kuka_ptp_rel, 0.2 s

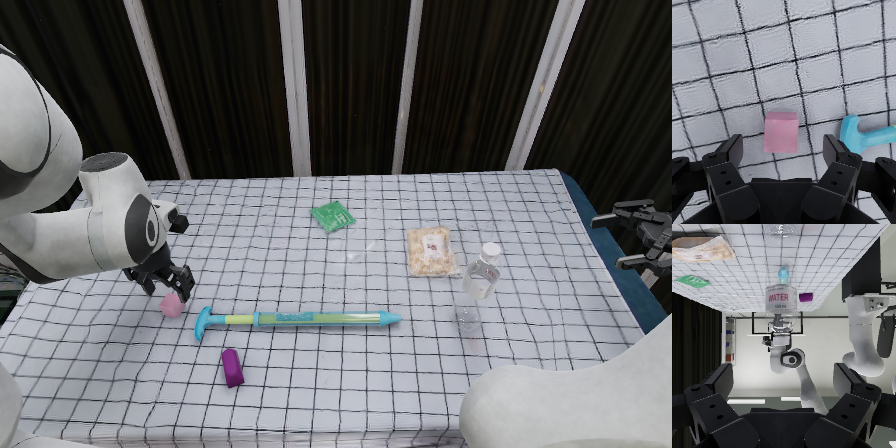R joints -57 31 4 -100 38 66 -13, 389 -489 242, 0 97 -25, -100 0 0, 85. L joints -10 7 17 -151 -6 157 -17, 425 312 62, 0 0 -100, -26 -97 0, 70. Camera -89 -33 759, 71 0 -70, -1 -100 -1

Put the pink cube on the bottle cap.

R: GRIP(85.0)
L: PTP_REL {A1 0.04, A2 -0.10, A3 -0.08, A4 -0.02, A5 -0.28, A6 -0.10, A7 0.14}
L: GRIP(69.9)
